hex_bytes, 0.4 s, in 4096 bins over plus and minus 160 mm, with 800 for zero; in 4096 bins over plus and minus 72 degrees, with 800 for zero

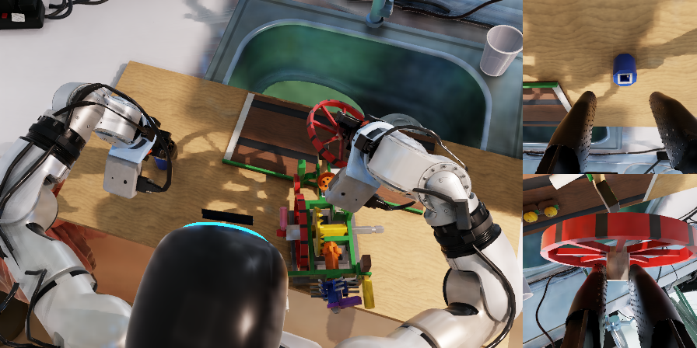R 122 663 428, -18 69 70, -89 -41 18, 18. L -164 776 462, 14 94 30, -94 3 34, 46. Camera 860, 0 88 47, 100 0 0

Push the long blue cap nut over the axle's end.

8034227706988A7AC6FFF7FA8037ED8027F2801663
